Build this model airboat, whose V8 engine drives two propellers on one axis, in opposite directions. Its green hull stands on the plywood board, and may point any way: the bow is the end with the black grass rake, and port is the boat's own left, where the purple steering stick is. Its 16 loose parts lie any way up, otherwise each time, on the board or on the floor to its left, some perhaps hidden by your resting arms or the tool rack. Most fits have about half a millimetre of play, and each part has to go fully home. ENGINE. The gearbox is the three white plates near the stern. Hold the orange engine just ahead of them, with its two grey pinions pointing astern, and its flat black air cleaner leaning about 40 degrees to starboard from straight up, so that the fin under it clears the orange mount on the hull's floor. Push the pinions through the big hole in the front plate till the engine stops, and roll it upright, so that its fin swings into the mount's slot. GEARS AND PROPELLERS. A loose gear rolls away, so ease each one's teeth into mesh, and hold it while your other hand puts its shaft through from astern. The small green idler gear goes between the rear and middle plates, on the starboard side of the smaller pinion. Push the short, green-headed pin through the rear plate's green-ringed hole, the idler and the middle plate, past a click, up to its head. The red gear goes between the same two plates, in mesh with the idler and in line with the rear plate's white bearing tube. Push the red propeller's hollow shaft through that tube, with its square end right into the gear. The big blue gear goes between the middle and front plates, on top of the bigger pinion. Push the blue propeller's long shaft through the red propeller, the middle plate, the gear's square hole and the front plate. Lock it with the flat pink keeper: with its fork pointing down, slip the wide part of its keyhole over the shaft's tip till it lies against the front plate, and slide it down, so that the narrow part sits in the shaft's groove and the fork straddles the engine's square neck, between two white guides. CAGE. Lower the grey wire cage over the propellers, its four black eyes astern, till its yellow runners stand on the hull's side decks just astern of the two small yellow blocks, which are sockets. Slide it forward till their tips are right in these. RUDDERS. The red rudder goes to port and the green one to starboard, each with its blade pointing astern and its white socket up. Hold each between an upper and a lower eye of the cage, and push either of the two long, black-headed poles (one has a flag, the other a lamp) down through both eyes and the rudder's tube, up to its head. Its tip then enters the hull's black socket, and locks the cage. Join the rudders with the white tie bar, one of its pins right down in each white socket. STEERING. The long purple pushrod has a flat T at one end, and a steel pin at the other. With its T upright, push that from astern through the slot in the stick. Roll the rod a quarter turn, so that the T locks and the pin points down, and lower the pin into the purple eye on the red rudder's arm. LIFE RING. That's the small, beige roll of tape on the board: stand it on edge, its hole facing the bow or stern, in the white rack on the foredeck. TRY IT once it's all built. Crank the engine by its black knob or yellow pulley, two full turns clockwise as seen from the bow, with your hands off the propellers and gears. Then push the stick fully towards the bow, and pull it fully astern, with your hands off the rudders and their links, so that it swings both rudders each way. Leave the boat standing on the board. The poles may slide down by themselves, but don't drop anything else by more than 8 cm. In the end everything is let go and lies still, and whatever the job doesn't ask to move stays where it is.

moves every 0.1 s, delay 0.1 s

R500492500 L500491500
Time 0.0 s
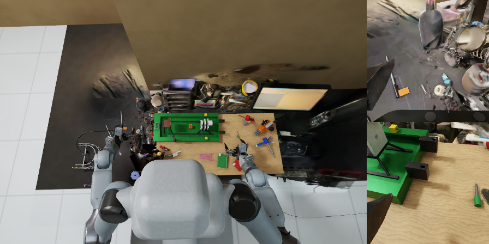C573 R570809314476558578596503527101e596720178 L404810339519559579597503475101e400750191

R500483500 L500483500
R500468500 L498470494499504503500
R499458500 L497463486498507505500
R498445500 L491459468496516512500
R499437499 L488462452493524518500e448431476
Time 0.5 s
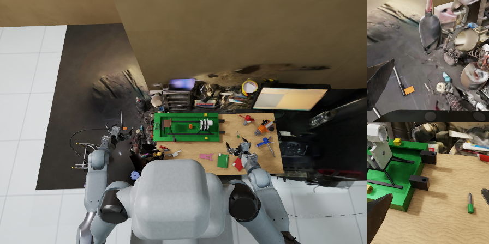C573 R570796314476558578596503527101e596713174 L403798334522562575594507467101e394742188

R512449482503494500500 L483463445492526521500e453422477
R525465464504489500500 L485465444491527520500
R539483453503490499500 L484465443491526520500
R542488453503490498500 L483464445492526520500
R542490451502489499500 L484464445492526520500
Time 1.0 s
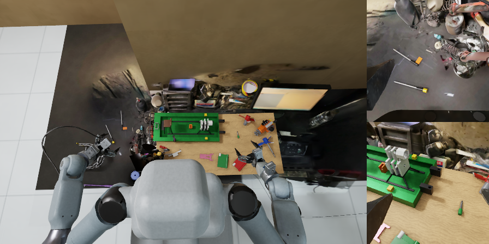C573 R578775300463552577591502542101e592694165 L395780306528581552561527425101e378709177

R543488450503489499500 L482463445492526521500
R540490456503491499500 L484467452493523519500
R535493462502493499500 L487471459494520516500
R525495474501495499500 L491479471496514511500
R519497482500497499500 L493485481497509508500e506469492
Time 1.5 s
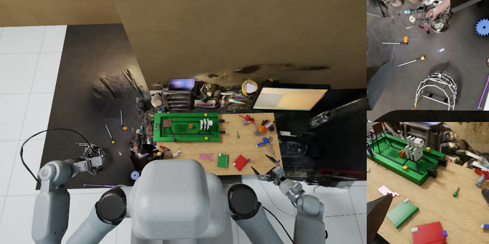C573 R594769278449548571581499558101e589685162 L387765281517593531515529405101e382694169

R509498492e499504499 L497493491498504504500e501472496
R505500497e498505499 L499499496
hold
hold
hold
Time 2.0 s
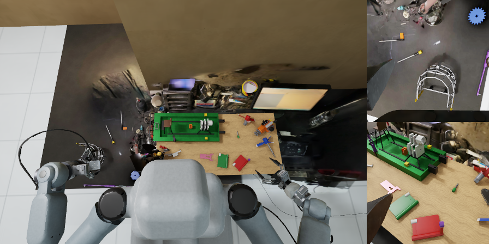C573 R597768275448548570580499560101e590685163 L386762277514595528508527404101e383687167

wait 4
R504504505499500499478 L503500503501501495500
R508508511498500497478 L505500507502502489500
R514514521496500494485 L505502513504504481500e487493511
R518519527494501493500 L507503516505505475500e480492518
R523524535493501491500 L507505518503509471500
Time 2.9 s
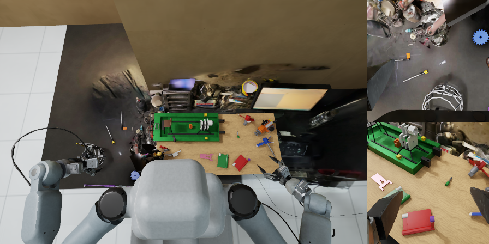C573 R602773280452555568580497559080e595686167 L391761282536588531508530405101e378687173

R528530540491501489500 L510506524503513468500
R529532543491500489500 L510508529500516470500
R529532543491500489500 L511510531496519473500e449495595
R530533543490501489500 L512510533493519482500e460492600
R530533543490501489500 L510513531491517490500
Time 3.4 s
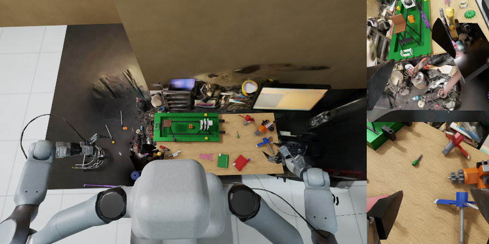C573 R617788301466574558580491559080e613689186 L401762296583554511495528404101e357686205

R531534542490501488500 L509508526492511496500
R532534542490501488500 L506509521493506501500
R531533540491501489500 L511507525491501504500
R531532538491501489500 L518506533489498506500
R525525526492501491500 L522504538490490507500
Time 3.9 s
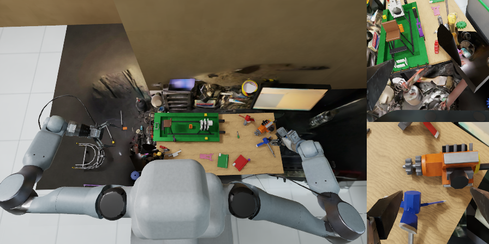C573 R633805324483588545579485559080e628688216 L408765310585551492483513402101e351684237

R518517517495501494500 L521505539491483507500
R512512508496501496500 L517503526494485504500
R508508505497500497500 L512501516497489502500
R504505501 L505500507499494501500
R501504498 L502499501
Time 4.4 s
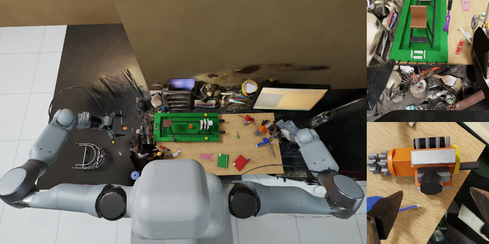C573 R640811332491592539579483559080e631684236 L417767325581558505506500400101e352684242

R500502498
R499501499
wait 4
R499504500
R499507500
R499513502500500501500
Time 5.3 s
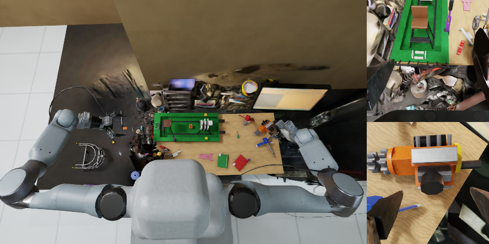C573 R639812332491592538579483559080e631683239 L417767325581558505506500400101e352684241

R499517503
R501521504
R501524505
R501519504
R503514501
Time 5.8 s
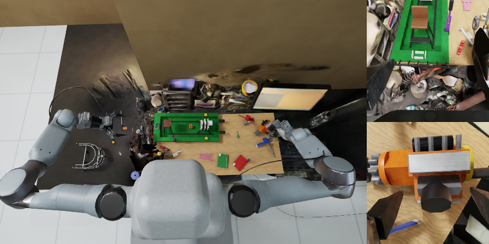C573 R638821335490592539579484559080e630681252 L417767325581558505506500400101e352684241

R503507500
R502502499
hold
hold
R501500500500500500462
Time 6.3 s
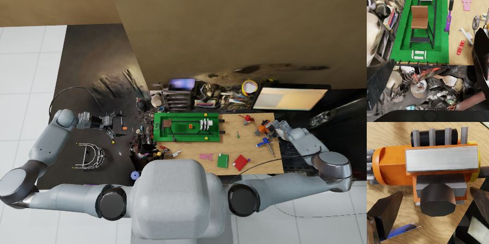C573 R638824335490592538579484559080e629682257 L417767325581558505506500400101e352684241

R501500500500500501462
R501500500500500500472
R500500499499500500486
R500500500499500500486
R500500500500500500486
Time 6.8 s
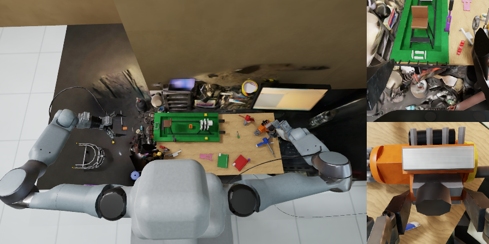C573 R638824335490592538579484559056e629682256 L417767325581558505506500400101e352684241

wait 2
R500493500
R501486500
R499478504
R496473507
R492474509502498501490
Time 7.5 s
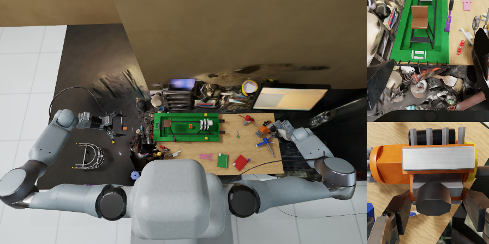C573 R640819333491593536579484560056e630681250 L417767325581558505506500400101e352684241

R489477509502496502490
R485478509502495502490
R483478508502494501490
R474471508503489501490
R467463509504486501490
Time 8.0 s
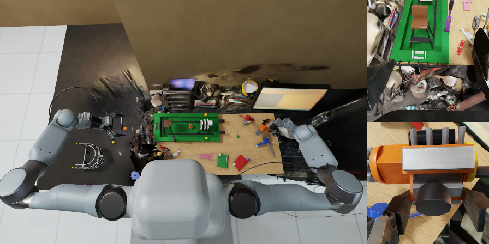C573 R634809334487593535573485567056e631683239 L417767325581558505506500400101e352684241

R454456512504481502490
R443453513504475503490
R436456515504472502490
R435461513504470501490
R446473509503476501490
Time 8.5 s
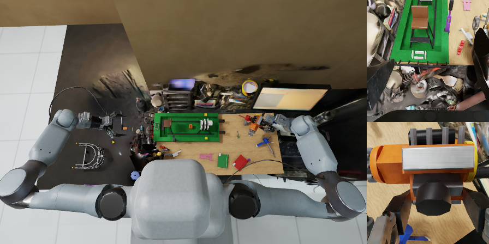C573 R610790336471591529540484590056e631686232 L417767325581558505506500400101e352684241

R461483507502483501490
R472490504501487500490
R474491504501488500490
R464491505501483499490
R453491506501477499490
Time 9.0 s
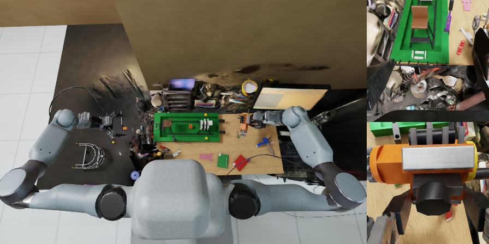C573 R592784338464591521512482598056e631682242 L417767325581558505506500400101e352684241

R437493506501470499490
R431497505500467498490
R426498504500465496490
R427498505501465496490e465473574
R427499505501465496490e456475575
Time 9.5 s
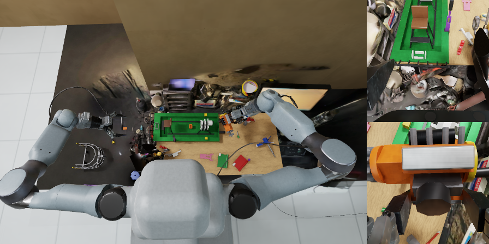C573 R560783341462593499457483589056e623672270 L417767325581558505506500400101e352684241

R431501505501465494490
R431504507501466493490
R429505508502466493490
R431507508503467493490
R433509507503469493490
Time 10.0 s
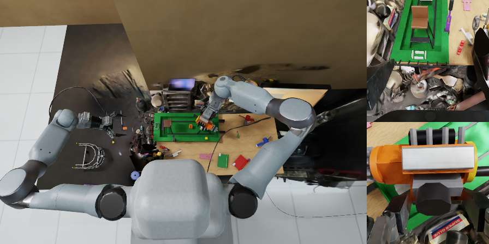C573 R525785344480596481411491545056e594665305 L417767325581558505506500400101e352684241

R439509507503472493490
R444508508503475494490
R460517507503482496490
R472527506502488497490
R490531503500495498490
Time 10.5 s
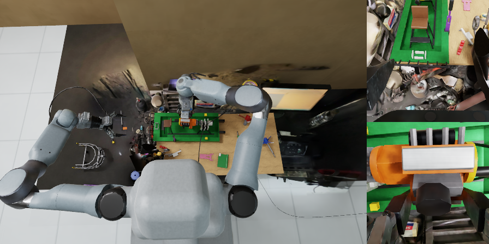C573 R498793347500598481400500502056e563670321 L417767325581558505506500400101e352684241

R496530502e498532503
R502525503e505530501
R497521500
R496516502
R498514502
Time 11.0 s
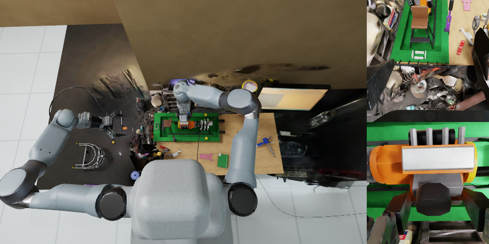C573 R496807347501598481400501499056e559682323 L417767325581558505506500400101e352684241

R500512502
R500511502
R499505502
Re503504499
R499498502e503503499
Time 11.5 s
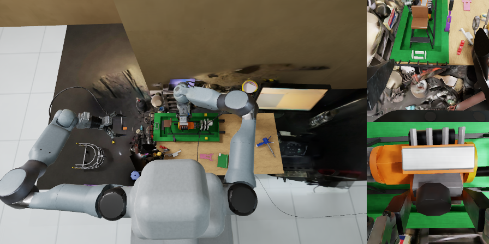C573 R496812347501598481400501499056e557686323 L417767325581558505506500400101e352684241

R499498501
R499498502
R499498502
R499498502
R499499501
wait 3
R505499501
R509499502
R507500501
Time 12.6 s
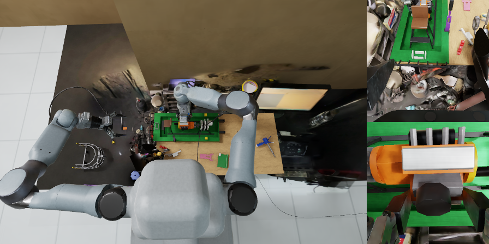C573 R497811348501598481400501500056e558687323 L417767325581558505506500400101e352684241

R502501498
R500501497
R500501498
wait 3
R500501498
R499501497
R499501498
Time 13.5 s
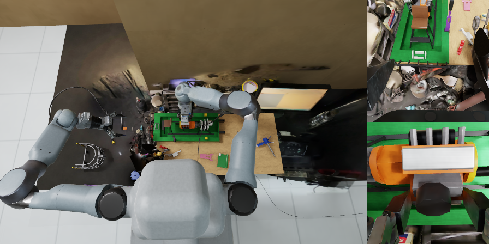C573 R498811348501598481400501500056e560687323 L417767325581558505506500400101e352684241

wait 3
R503501500
R506500500
R507500500
R507500501
R507499501
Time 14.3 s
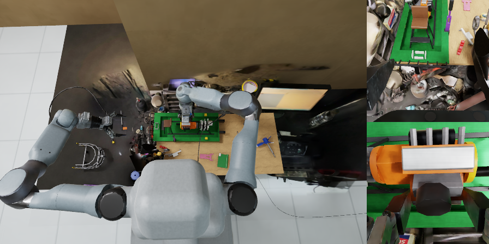C573 R500812347501598481400501500056e561687323 L417767325581558505506500400101e352684241

R506499500
R506499500
R507499500
R507499501
R507499501
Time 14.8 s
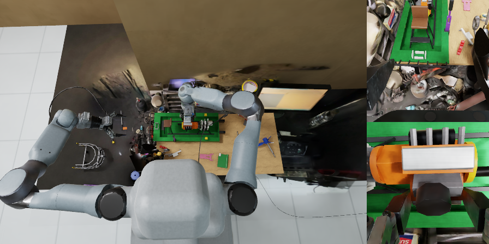C573 R503812347501598481400501500056e563686322 L417767325581558505506500400101e352684241

R506499500
R506499501
R506499501
R507499501
R507499501
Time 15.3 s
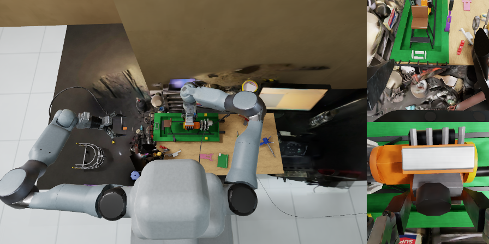C573 R506812347501598481400501500056e565686322 L417767325581558505506500400101e352684241

R507499500
R507499500
R506499500
R503499500
R502499500501499500490e498494501
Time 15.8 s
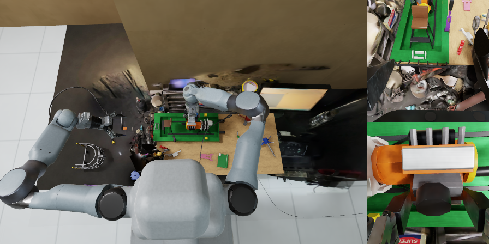C573 R508812347501598481400501500056e567685321 L417767325581558505506500400101e352684241

R502499500e498494501
R503499500
R503500500
R503500500
R503500500
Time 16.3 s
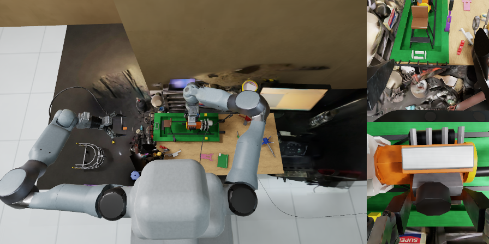C573 R509812347501598482400501499056e567683321 L417767325581558505506500400101e352684241

R503500500
R503500500
R502500500
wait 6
R501499500503500499506
R500498500507500500500
R499497500510500500500
R499496500512500500500
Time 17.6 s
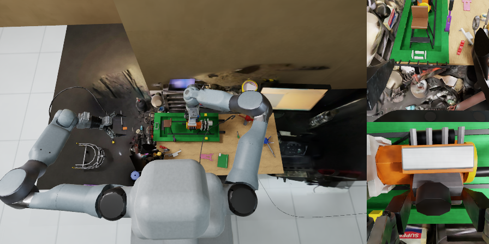C573 R509811347501599489400501499056e569682321 L417767325581558505506500400101e352684241

R498495499513500500500
R499495499513500500500
R499495498513499500500
R498495498513500501500
R498495498513500501500
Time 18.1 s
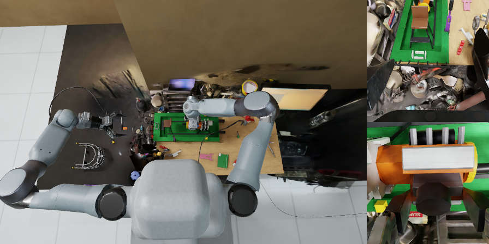C573 R510810347502599513400502500056e574678319 L417767325581558505506500400101e352684241

R499496497512500500500
R498496497512500500500
R498496497513499500500
R498497496513499500500
R498497496512500500500
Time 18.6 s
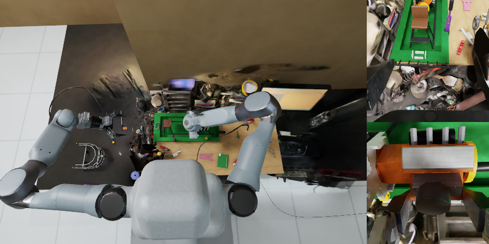C573 R509807347502593536400502500056e574678319 L417767325581558505506500400101e352684241

R498497495512500501500
R498497495513500501500
R498498496510500500500
R499499496507500500500
R499500497504500500500e502511500
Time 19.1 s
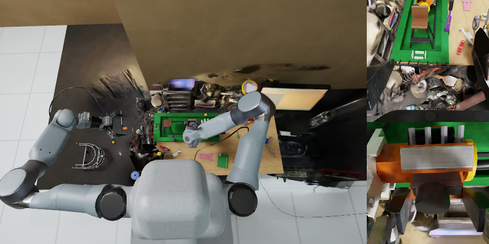C573 R509806346502584555400502501056e570680320 L417767325581558505506500400101e352684241

R499500498e506510498
R499501498
R499501498
R499501498
R499501498
R499501498
R499501498
R499501498500500501514
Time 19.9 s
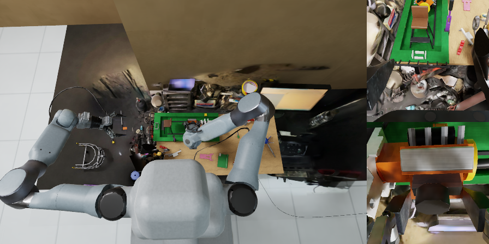C573 R509806346502582557400503500056e571683320 L417767325581558505506500400101e352684241

R499501498500500501506
hold
hold
hold
hold
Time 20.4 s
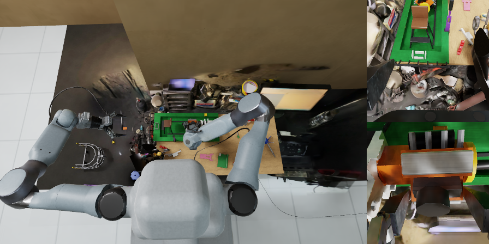C573 R509806345502582557400502500063e571683320 L417767325581558505506500400101e352684241

hold
R500491496
R501483491500500499500
R498479479500493499500
R495480468500486500500e519493493
R495490454498473499500e526493490
R492498445496464498500
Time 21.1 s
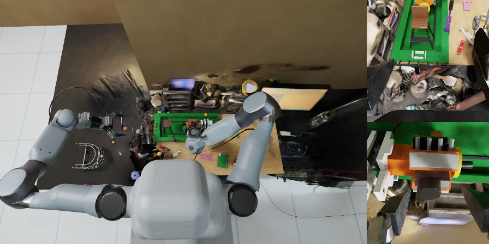C573 R507798336493582557401503484062e574677319 L417767325581558505506500400101e352684241

R494500443497461497500
R495498445498461498500
R497500445497461497500
R497501447498462497500
R496502448499462497500e487479500
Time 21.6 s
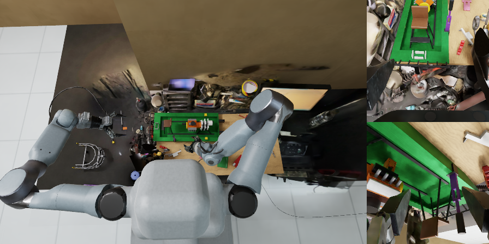C573 R501797309459584536437503422062e577666316 L417767325581558505506500400101e352684241

R497505448498461497500e482483502
R496516450498461497500
R497527452499461497500
R498537460499468498500e476531513
R498542468499473498500e488542511
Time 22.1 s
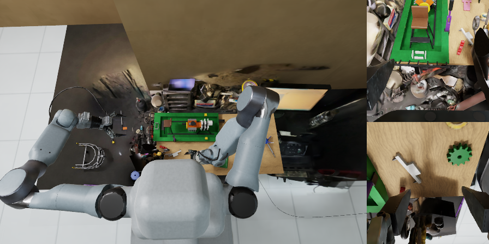C573 R496805281449586498505501400062e564663320 L417767325581558505506500400101e352684241

R497535480499482499500
R496525489500489500500
R498513497501495500500e505516500
R500505500e512508499
R499500503
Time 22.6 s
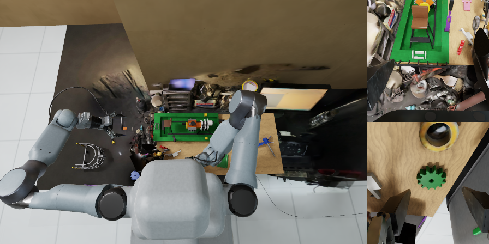C573 R495817272452587485529500404062e560677323 L417767325581558505506500400101e352684241

R499500502
R499500502
R499500502
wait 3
R496507501
R491514501500501499500
R487521498e505530499
R485525496e507536498
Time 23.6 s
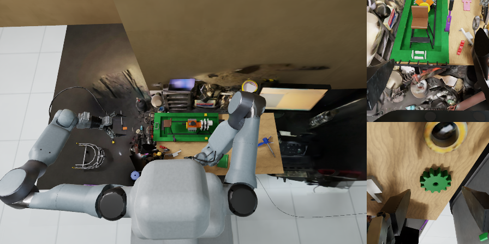C573 R493821273453587486529500404062e561681323 L417767325581558505506500400101e352684241

R489520497
R492513498
R496506499
R499502499e505504499
Re506502499
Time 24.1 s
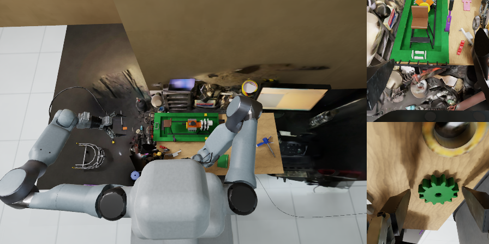C573 R489828272453587486528500404062e561691322 L417767325581558505506500400101e352684241

hold
hold
hold
R500500499500500499469
R500500499500500499469
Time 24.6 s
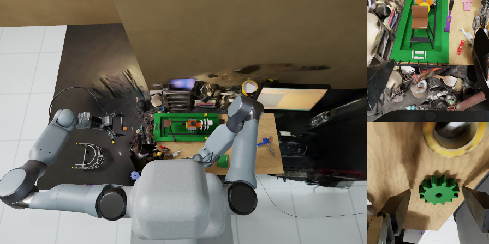C573 R489828272453587486528500404058e563692322 L417767325581558505506500400101e352684241

R499499499500500500479
R500500500500500500487e504502499
R500500500500500500487
R500500500500500500487
hold
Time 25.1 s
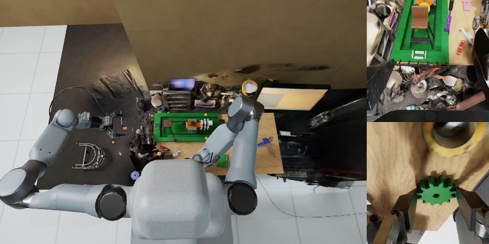C573 R489828271453587486528500404045e563692322 L417767325581558505506500400101e352684241

hold
R500490500 L501495500501501501460
R499481500 L502490501502502503460
R497463500499501500490 L504483502504503504460
R496450500498501501490 L505479501505503504460
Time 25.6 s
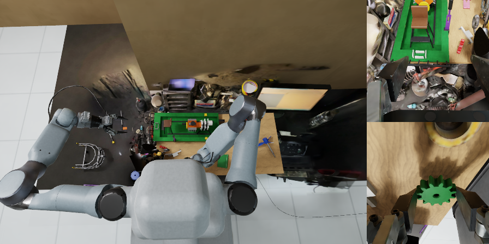C573 R489823272454587486528499404045e565687321 L417765325579561505505502400066e352684239

R490436502498502503490e527451490 L506476500506504505463
R488429504497504503490e531447484 L507474500507505507476
R484425505497504504490 L508474501509506507490
R484425506498504505490 L509475501509507507500
R483426508497505506490 L508479500509507508500
